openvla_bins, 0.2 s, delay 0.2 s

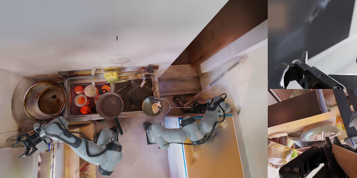R 621 206 1374, -78 11 61, -13 93 -34, 11. L -777 417 814, -74 54 -41, 65 74 -18, 87. Camera 1568, 3 -17 -99

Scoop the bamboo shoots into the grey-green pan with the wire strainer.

126 128 125 127 130 127 0 128 128 128 128 128 128 255
